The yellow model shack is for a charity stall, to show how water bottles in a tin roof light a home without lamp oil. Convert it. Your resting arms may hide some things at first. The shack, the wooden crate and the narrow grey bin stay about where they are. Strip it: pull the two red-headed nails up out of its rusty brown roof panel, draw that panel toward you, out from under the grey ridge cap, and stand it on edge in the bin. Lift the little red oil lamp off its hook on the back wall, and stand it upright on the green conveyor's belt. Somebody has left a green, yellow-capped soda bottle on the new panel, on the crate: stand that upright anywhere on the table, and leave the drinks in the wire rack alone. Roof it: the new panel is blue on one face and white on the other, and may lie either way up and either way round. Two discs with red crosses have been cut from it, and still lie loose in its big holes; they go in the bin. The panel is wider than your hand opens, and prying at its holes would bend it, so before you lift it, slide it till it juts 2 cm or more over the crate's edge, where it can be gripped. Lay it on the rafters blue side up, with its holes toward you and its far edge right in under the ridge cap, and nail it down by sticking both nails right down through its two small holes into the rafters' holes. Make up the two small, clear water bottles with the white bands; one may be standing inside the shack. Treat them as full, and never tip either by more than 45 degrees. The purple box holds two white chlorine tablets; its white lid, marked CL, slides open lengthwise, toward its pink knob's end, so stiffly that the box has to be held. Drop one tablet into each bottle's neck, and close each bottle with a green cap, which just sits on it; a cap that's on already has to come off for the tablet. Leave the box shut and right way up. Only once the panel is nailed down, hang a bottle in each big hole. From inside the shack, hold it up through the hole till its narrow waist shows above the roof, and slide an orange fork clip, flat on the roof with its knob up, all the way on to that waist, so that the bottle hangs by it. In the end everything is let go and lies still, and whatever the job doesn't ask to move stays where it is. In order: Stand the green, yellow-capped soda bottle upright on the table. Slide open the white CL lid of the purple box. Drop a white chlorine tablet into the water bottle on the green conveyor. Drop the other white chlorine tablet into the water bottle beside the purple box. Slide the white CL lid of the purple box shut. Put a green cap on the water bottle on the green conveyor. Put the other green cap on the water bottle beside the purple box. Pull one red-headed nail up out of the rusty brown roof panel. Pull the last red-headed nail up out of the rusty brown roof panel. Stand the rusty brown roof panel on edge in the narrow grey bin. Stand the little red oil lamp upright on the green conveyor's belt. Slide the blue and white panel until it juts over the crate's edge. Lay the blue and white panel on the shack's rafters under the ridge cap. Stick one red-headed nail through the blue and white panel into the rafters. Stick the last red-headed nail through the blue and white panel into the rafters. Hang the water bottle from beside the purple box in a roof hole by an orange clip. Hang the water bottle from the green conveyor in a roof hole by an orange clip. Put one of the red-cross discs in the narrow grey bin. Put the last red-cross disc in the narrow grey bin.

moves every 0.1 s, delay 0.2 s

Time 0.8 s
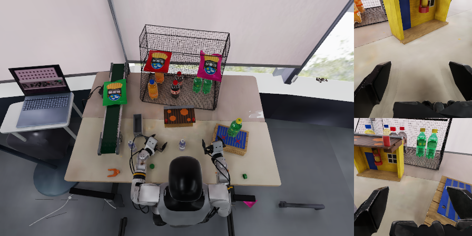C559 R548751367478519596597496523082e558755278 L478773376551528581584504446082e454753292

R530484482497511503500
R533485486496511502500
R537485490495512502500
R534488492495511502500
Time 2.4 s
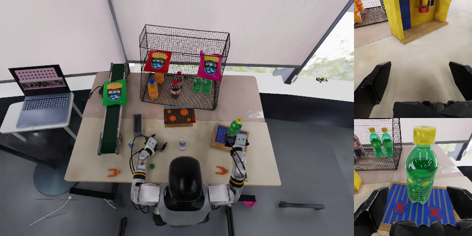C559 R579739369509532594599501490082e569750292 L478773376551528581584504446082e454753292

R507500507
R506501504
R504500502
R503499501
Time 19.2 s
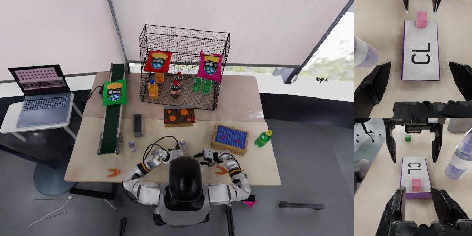C559 R525770340410543497497499600035e578740296 L509774339567574505507501400082e446743307

R492502498 L504507499
R493503498 L504506499
R494503497 L503505499
R496503497 L502503499
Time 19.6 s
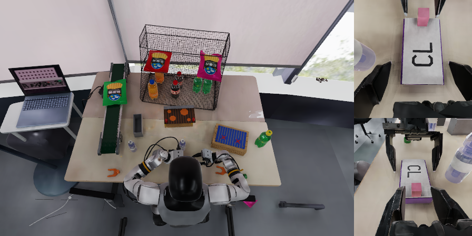C559 R522770340409542498497498600035e578741296 L510777340567574505507500400082e447744307

R497502497
R498502498
R498502498500498499465 L501500498500500499460
R498502497499498499465 L500500499500500499460
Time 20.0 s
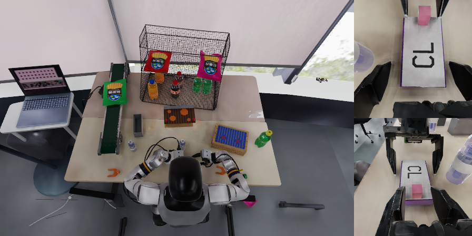C559 R522770340409542498497498600035e577741296 L510778340567574504507500400082e448744307

R499502498500499500479 L500500499500500499460
R499502499500499500486 L501499500501500500460
R499501499500500500486 L501499500501500500460
R499501499499500500486 L501499500500500500460
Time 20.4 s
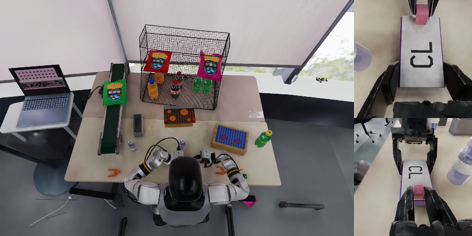C559 R521770340409542497496498600014e577741297 L510778339567574504507500400056e448744306

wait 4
R502501499
R504501499
R511501499
R518501500
R525501501
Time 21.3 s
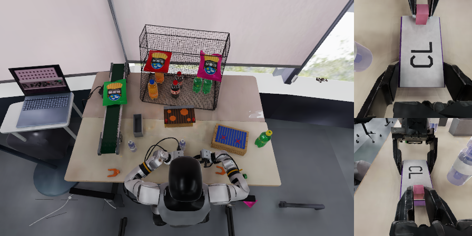C559 R521770340409542497495498600014e577741297 L510778339567574504507500400056e448744306

R529501502 L498499502
R529501502 L498499501
R527501501 L498500501
R523501501e508490502 L498500502
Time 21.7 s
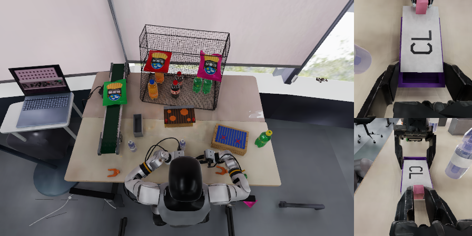C559 R527770340409541496495498600014e578740297 L511778339567574504506500400056e448744307

R520501501e508489503 L498500501
R518501501
R515502500
R516502500
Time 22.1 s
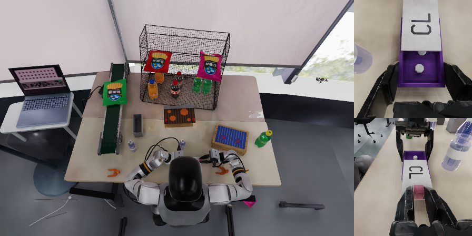C559 R533770340409541496495498600014e580738297 L510778339567574504506500400056e448744307

R513501501
R513501501
R513501501e506490503
R512501500e506490503
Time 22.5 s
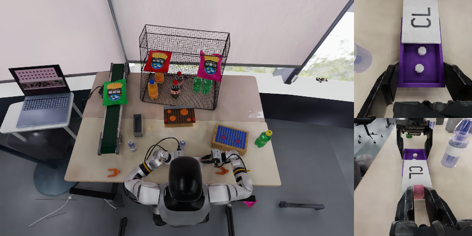C559 R535770340409540496495498600014e580738298 L510778339567574504506500400056e448744306

R509501500
R506501499
R507500500
R507500500
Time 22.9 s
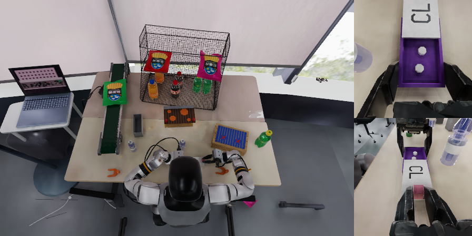C559 R537770340409541496495498600014e581736299 L510778339567574504506500400056e448744306

R507500500
R505501500
R504501500
R502501500
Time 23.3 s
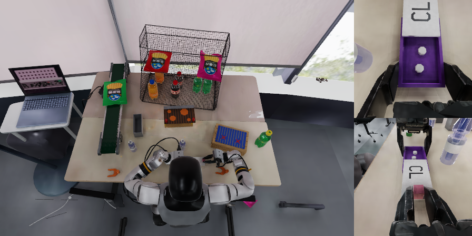C559 R538770340409541497495498600014e581736298 L510778339567574504506500400056e448744306

hold
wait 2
L500500501500500500516
L500500501500500500516
L500500500500500500514
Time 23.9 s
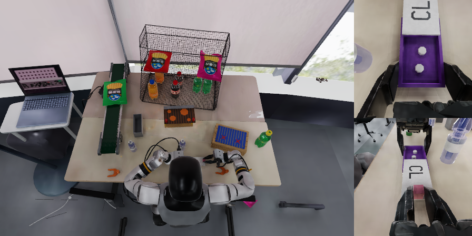C559 R538771340409542497496498600014e581735298 L510778339567574504506500400056e448744306

L502500496
L502500497
L502500497
L502500497
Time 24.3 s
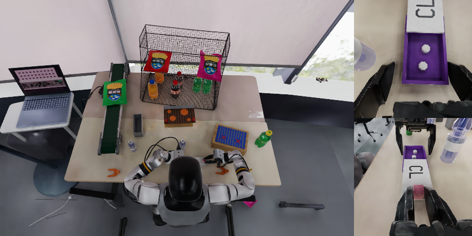C559 R539771340409542497496499600014e581735298 L510778340567574506508501400071e448744307

L501500498
hold
hold
hold
hold
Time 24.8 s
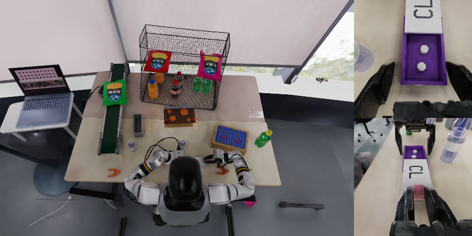C559 R539771340409542497496499600014e581735298 L510778340567574505507501400071e448744307

L500498500
L500496500
L500492500
L499488501
L499484502
L499482502
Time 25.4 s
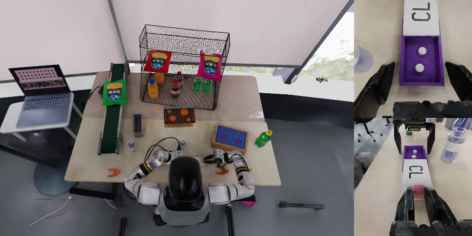C559 R539771340409542497496498600014e581735298 L510776339567574505506501400071e448744307

L498485502500499500488
L498488501500499501488
L497493501500499501474
L498496502500499501480
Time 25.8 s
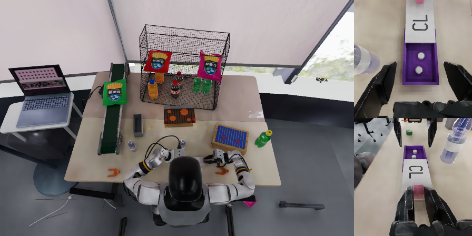C559 R539771340409542497496498600014e581735298 L511771339567574505506501400063e448743309

L496497502499499504475
L494497503500499506485
L492496501499499509488
L490497501499499512495
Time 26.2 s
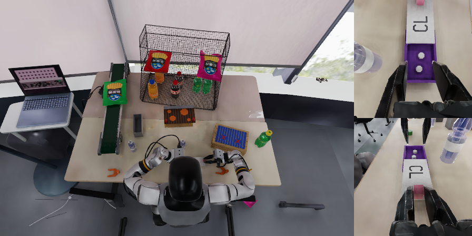C559 R539771340409542497496498600014e581735298 L510769340566575505506501400031e448741311

L491497501499499511500
L491499500498499509500
L493501500498498505500
L496501501499498503500
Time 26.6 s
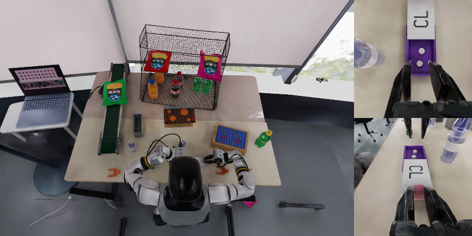C559 R539771340409542497496498600014e581735298 L508768340557582504505502400023e448738315

L497501502
L498500502
L499499503
L499499503
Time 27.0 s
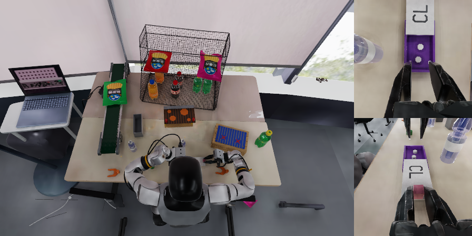C559 R539771340409542497496498600014e581735298 L507768339554584504506500400023e449737316

L499500502
hold
hold
hold
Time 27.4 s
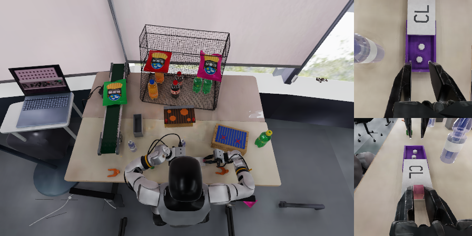C559 R539771340409542497496498600014e581735298 L507768340554584504507500400023e449737316

L500502500
L501503500
L503508500
L506512499
L505510499
L503508501
L503508500
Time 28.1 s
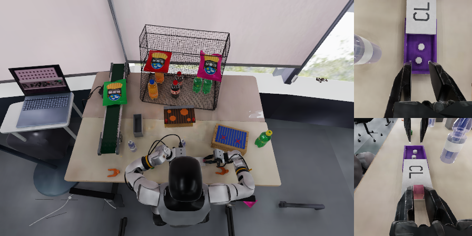C559 R539771340409542497496498600014e581735298 L507770339554584503507499400023e449738316

L504509500
L504507500
L503507500
L502507500501502500500
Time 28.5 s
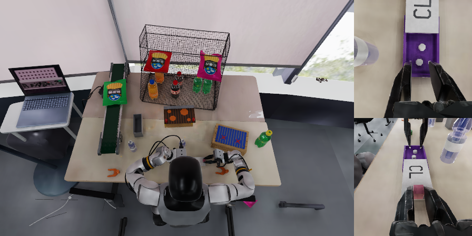C559 R539771340409542497496498600014e581735298 L508773340554584503507499400023e450739315

L502506500
L502504500
L501504500
L501502499
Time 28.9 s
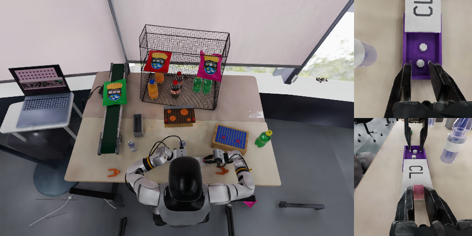C559 R539771340409542497496498600014e581735298 L508775340554584503506499400023e450740315

L501501499
hold
hold
hold
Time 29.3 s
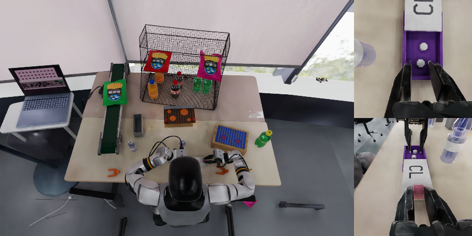C559 R539771340409542497496498600014e581735298 L508776340554584503506499400023e450740314

hold
L501500499500500500477
L501500499500500500477
L501500499500500500490
L501500500500500500491
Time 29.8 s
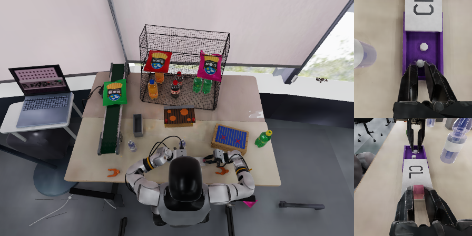C559 R539771340409542497496499600014e581735298 L509776340554584503506500400010e450740314

L500500500500500500491
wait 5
L500498501
L500496500
L500491500
L501485500
L499480500
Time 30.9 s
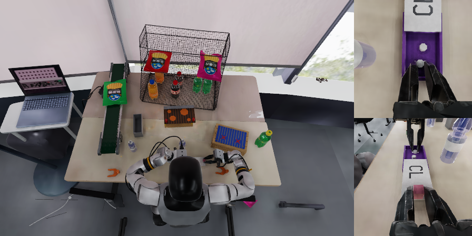C559 R539771340409542497496499600014e581735298 L509775339553585503506500400009e450740315

L498478500499499500491
L490473501499496500491
L483469503499493499491
L470466506499489499491
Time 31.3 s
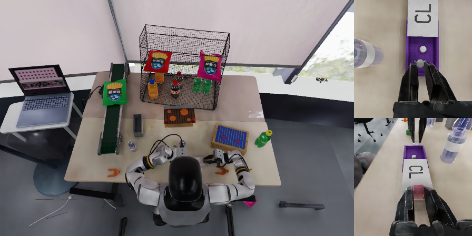C559 R539771340409542497496499600014e581735298 L508769340553585505507501400009e450737317

L463465509500486499491
L460472510500485499491
L463478509500486498491
L465484509500487498491
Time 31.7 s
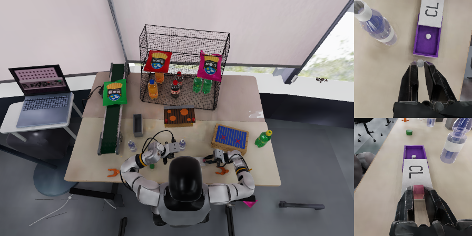C559 R539771340409542497496499600014e581735298 L497758343551585512521501402009e444732316

L465485509500487498491
L464485511500487498491
L464486511500486499491
L463486512501486499491
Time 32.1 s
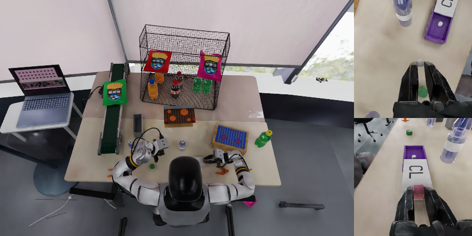C559 R539771340409542497496499600014e581735298 L483753345549585520537500407009e436728310

L462486512501486499491
L462486511501486498491
L462485512501486498491e488482484
L461485512501486499491e489481485
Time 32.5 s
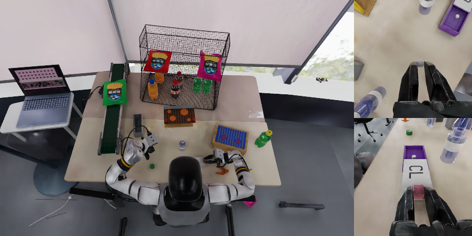C559 R539771340409542497496499600014e581735298 L470750348545585528552501415009e431724304

L463485512501487498491
L463488512501486498491
L461490511501485498491
L462491511501486499491
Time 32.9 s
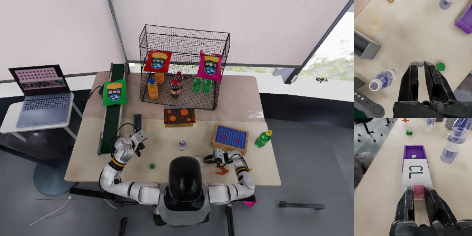C559 R539771340409542497496499600014e581735298 L457746352540585535565500424009e428719299

L474492508501491500491
L477496507501492501491
L478500506501493500491
L477501506501492500491
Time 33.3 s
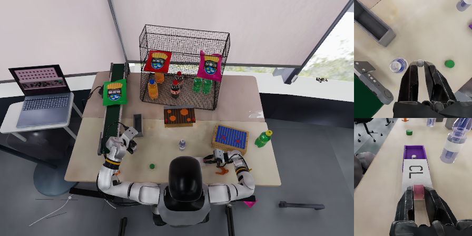C559 R539771340409542497496499600014e581735298 L447744354536584539575499434009e427716297

L479499506502493501491e498493496
L483499505501494501491e498493497
L489499503500496499491
L491501503500496499491
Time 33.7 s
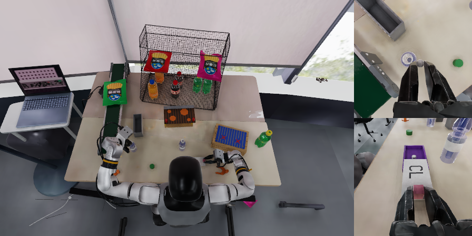C559 R539771340409542497496499600014e581735298 L440745356532585542580500440009e427716296

L491501502501497500491
L490501503501497500491
L490501503501497500491
L492500503501497499491
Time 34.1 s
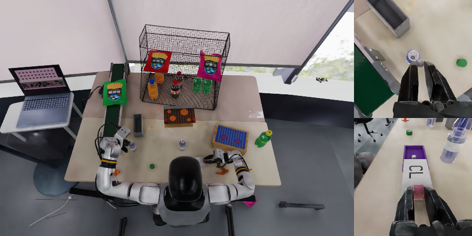C559 R539771340409542497496499600014e581735298 L437746356531585543582499442009e427715296

L495500502
L496499501
L497498501
L497498501
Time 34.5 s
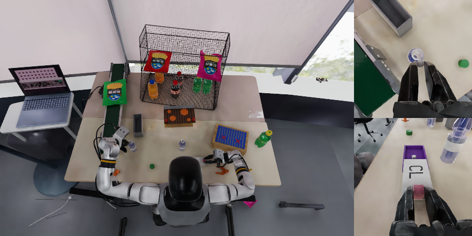C559 R539771340409542497496499600014e581735298 L436747357531584544583499444009e427716296

L497498501
L497498501
L498498501
L498498500
hold
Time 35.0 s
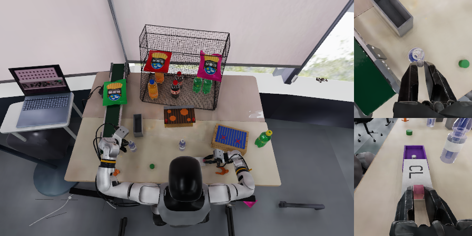C559 R539771340409542497496499600014e581735298 L436747357531584544583498445009e427716296

hold
hold
hold
hold
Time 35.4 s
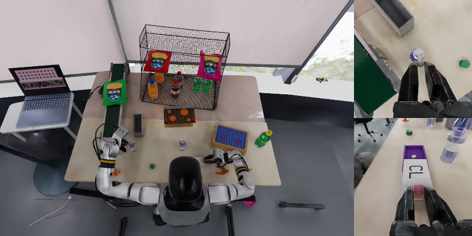C559 R539771340409542497496499600014e581735298 L435746357530584545583499445009e427716296

L501501501
L502502502
L503504504
L505507506
L504507504
L503507503499499500491
L503507504
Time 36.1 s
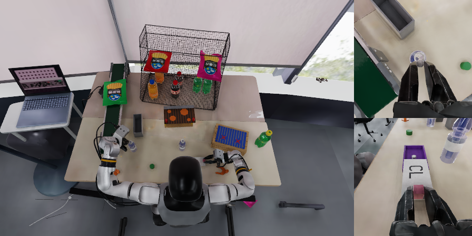C559 R539771340409542497496499600014e581735298 L436747359530584545583500444009e427716297

L504507504
L504508503
L503508502
L502506502
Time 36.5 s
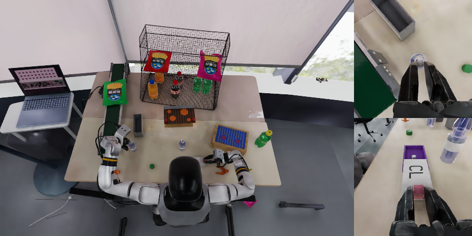C559 R539771340409542497496499600014e581735298 L437748360530584545584500445009e428717298

L502505501
L502504500
L502503500
L502502500
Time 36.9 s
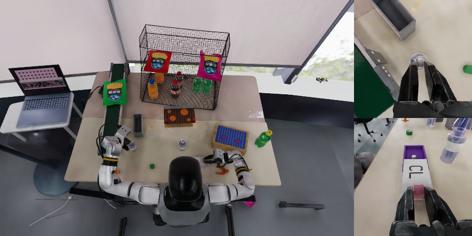C559 R539771340409542497496499600014e581735298 L437750360529584545584500446009e428718299

L503501501
L503501501
L503501501
hold
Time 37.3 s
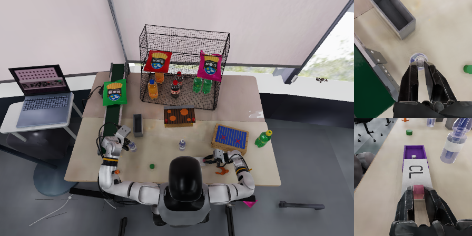C559 R539771340409542497496499600014e581735298 L437750360529584545584500446009e428718298

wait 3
L500500500500500501514
L500500500500500501510
L500500500500500500507
hold
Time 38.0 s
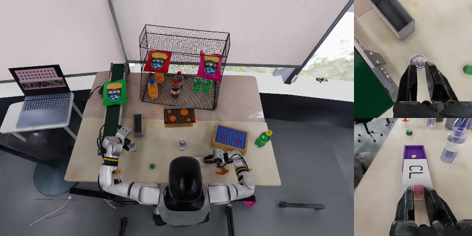C559 R539771340409542497496499600014e581735298 L438750360530584545584500445015e428718299

hold
hold
hold
hold
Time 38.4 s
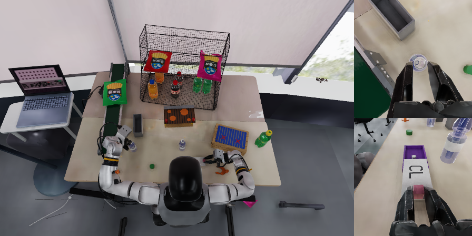C559 R539771340409542497496499600014e581735298 L437750360529584545584500445019e428718299

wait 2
L500498500
L499496499
L499492499
L498487498
L500485497
L502486495499501500500
L514492493499505500500
L524497491500509500500
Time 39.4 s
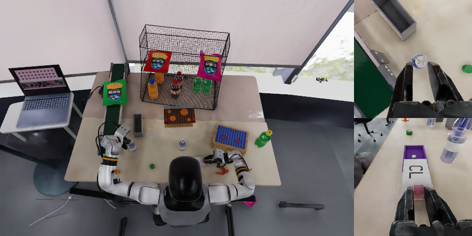C559 R539771340409542497496499600014e581735298 L437746360529584545584501445019e428716299

L534505489500512500500
L539510488500513499500
L538510489500513500500
L537511489500513500500
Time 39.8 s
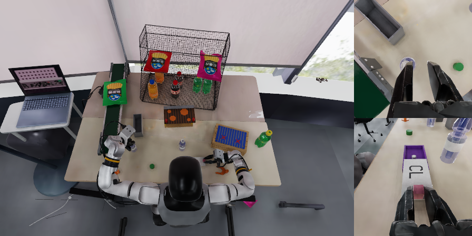C559 R539771340409542497496499600014e581735298 L445746357533584542577501437019e428716298

L538513488499513500500
L538514487499513500500
L538514487499514501500
L539515487499514501500
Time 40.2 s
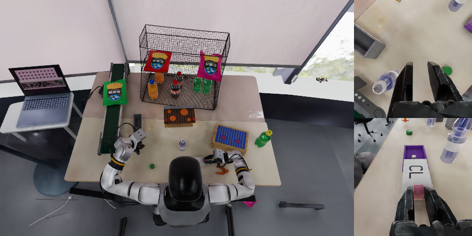C559 R539771340409542497496499600014e581735298 L458750354540584537567501425019e429721300

L538515487498514501500
L538515486498513501500
L538516485498514501500
L537516485498513501500
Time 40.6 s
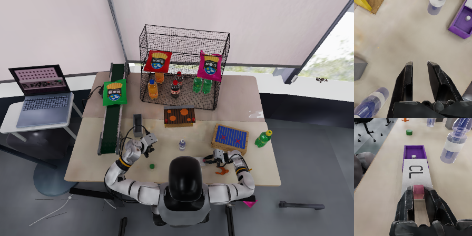C559 R539771340409542497496499600014e581735298 L472753351545584531554502416019e432725304

L536516485498514501500
L537516486499514501500e513507516
L535516487500513502500
L538516484498514501500
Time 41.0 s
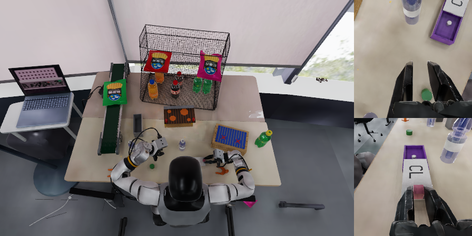C559 R539771340409542497496499600014e581735298 L485758347550584523539502408019e436729309

L538516484498515501500
L535516485498514501500
L521513490499508502500
L517510493500507502500
